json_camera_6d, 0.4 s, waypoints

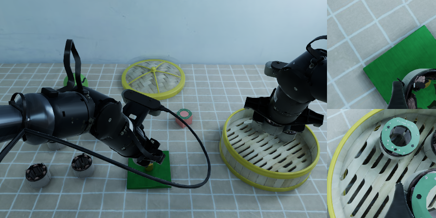R 249 29 572, 17 37 91, 93 25 -28, 46. L -45 93 551, 24 41 88, 84 37 -41, 46. Camera 514, 1 -75 -67
{"right": {"position": [0.249, 0.029, 0.572], "rotation": [0.335, -0.892, 0.303, 0.926, 0.254, -0.279], "gripper": 0.046}, "left": {"position": [-0.045, 0.093, 0.551], "rotation": [0.493, -0.831, 0.257, 0.836, 0.370, -0.405], "gripper": 0.046}}

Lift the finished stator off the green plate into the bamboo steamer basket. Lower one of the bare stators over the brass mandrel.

{"right": {"position": [0.256, 0.027, 0.572], "rotation": [0.334, -0.898, 0.287, 0.923, 0.251, -0.291], "gripper": 0.035}, "left": {"position": [-0.042, 0.086, 0.550], "rotation": [0.491, -0.839, 0.235, 0.834, 0.375, -0.404], "gripper": 0.035}}
